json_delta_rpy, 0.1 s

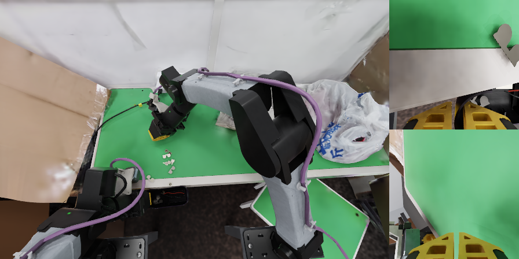R 316 113 43, -32 64 -69, 32 -62 -72, 0. L 137 145 -21, 25 -42 -87, 1 -90 44, 5. Camera 69 13 561, 46 -5 -89, -6 -100 3

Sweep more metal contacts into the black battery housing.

{"left": {"grip": 0.00}}
